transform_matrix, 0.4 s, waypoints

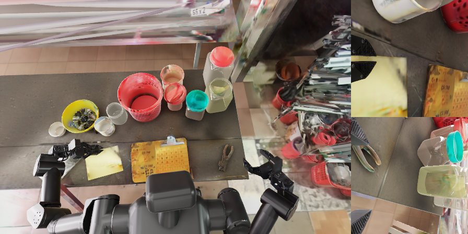R 269 -446 143, 76 31 -57, 38 -92 1, 103. L 355 423 19, 17 -69 -70, -97 -23 -1, 8. Camera 62 -18 1208, 38 -2 -92, -5 -100 1
right matrix: 0.524 0.385 0.760 0.269 0.227 -0.923 0.311 -0.446 0.821 0.010 -0.571 0.143; gripper: 0.103
left matrix: 0.152 -0.973 0.173 0.355 -0.684 -0.230 -0.692 0.423 0.713 -0.013 -0.701 0.019; gripper: 0.008

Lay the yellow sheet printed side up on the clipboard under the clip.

left matrix: 0.160 -0.973 0.165 0.348 -0.684 -0.230 -0.692 0.419 0.712 -0.003 -0.703 0.057; gripper: 0.005
